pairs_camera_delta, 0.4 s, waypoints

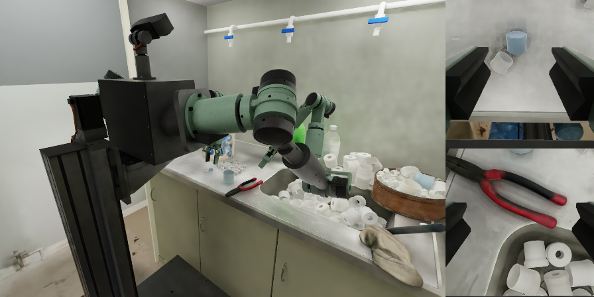R 177 65 961, -48 74 48, 39 -31 87, 72. L -59 67 1157, -12 98 18, 78 21 -59, 45. Camera 658, 0 -94 -34

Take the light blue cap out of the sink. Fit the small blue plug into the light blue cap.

R: grip=+1 | L: position x=+0 y=+34 z=+18 rotation rx=+0.0 ry=-0.6 rz=-0.1 grip=-14
